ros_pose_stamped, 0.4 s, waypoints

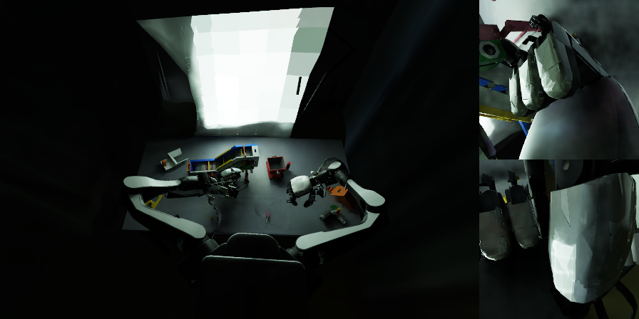R 289 -235 104, -65 -4 -76, -8 -99 12, 28, tips 30 98 74, 32 44 78, 27 73 8, 43 70 -3, 56 69 -17. L 399 73 150, 83 -56 0, -1 -2 -100, 30, tips 27 -97 80, 27 -40 82, 22 -72 16, 38 -71 6, 54 -70 -5. Camera -198 31 1221, 54 4 -84, 9 -100 2
right_pose: {position: {x: 0.2895, y: -0.2352, z: 0.1041}, orientation: {x: 0.937, y: -0.057, z: -0.344, w: 0.041}}
right_gripper: {position: 0.0280}
right_thumb: {thumb_x: 0.0299, thumb_y: 0.0979, thumb_z: 0.0736}
right_index: {index_x: 0.0323, index_y: 0.0444, index_z: 0.0779}
right_middle: {middle_x: 0.0267, middle_y: 0.0733, middle_z: 0.0080}
right_ring: {ring_x: 0.0429, ring_y: 0.0704, ring_z: -0.0033}
right_little: {little_x: 0.0561, little_y: 0.0692, little_z: -0.0173}
left_pose: {position: {x: 0.3989, y: 0.0732, z: 0.1500}, orientation: {x: -0.337, y: 0.622, z: -0.628, w: 0.325}}
left_gripper: {position: 0.0304}
left_thumb: {thumb_x: 0.0266, thumb_y: -0.0970, thumb_z: 0.0799}
left_index: {index_x: 0.0272, index_y: -0.0401, index_z: 0.0820}
left_middle: {middle_x: 0.0216, middle_y: -0.0721, middle_z: 0.0165}
left_ring: {ring_x: 0.0375, ring_y: -0.0714, ring_z: 0.0060}
left_little: {little_x: 0.0543, little_y: -0.0697, little_z: -0.0052}

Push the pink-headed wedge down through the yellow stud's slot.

right_pose: {position: {x: 0.2867, y: -0.1724, z: 0.0792}, orientation: {x: 0.934, y: -0.045, z: -0.352, w: 0.034}}
right_gripper: {position: 0.0336}
right_thumb: {thumb_x: 0.0299, thumb_y: 0.0974, thumb_z: 0.0735}
right_index: {index_x: 0.0323, index_y: 0.0449, index_z: 0.0778}
left_pose: {position: {x: 0.3938, y: 0.0719, z: 0.1500}, orientation: {x: -0.336, y: 0.624, z: -0.628, w: 0.323}}
left_gripper: {position: 0.0445}
left_thumb: {thumb_x: 0.0262, thumb_y: -0.1000, thumb_z: 0.0805}
left_index: {index_x: 0.0267, index_y: -0.0370, index_z: 0.0829}
left_middle: {middle_x: 0.0216, middle_y: -0.0721, middle_z: 0.0164}
